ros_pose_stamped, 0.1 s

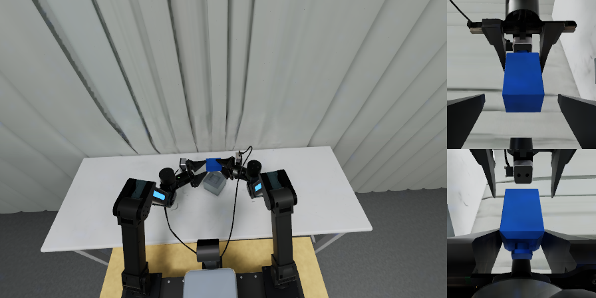R 466 -38 210, 48 87 -1, 3 0 100, 46. L 443 23 213, 51 -86 -1, -2 1 -100, 84. Camera -97 -37 1002, 64 -3 -77, -5 -100 0
right_pose: {position: {x: 0.4660, y: -0.0382, z: 0.2099}, orientation: {x: 0.187, y: 0.687, z: 0.682, w: 0.167}}
right_gripper: {position: 0.0457}
left_pose: {position: {x: 0.4429, y: 0.0230, z: 0.2132}, orientation: {x: -0.190, y: 0.686, z: -0.679, w: 0.180}}
left_gripper: {position: 0.0838}

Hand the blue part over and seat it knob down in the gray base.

right_pose: {position: {x: 0.4660, y: -0.0385, z: 0.2097}, orientation: {x: 0.186, y: 0.687, z: 0.682, w: 0.167}}
right_gripper: {position: 0.0325}
left_pose: {position: {x: 0.4492, y: 0.0142, z: 0.2113}, orientation: {x: -0.194, y: 0.686, z: -0.678, w: 0.179}}
left_gripper: {position: 0.0702}
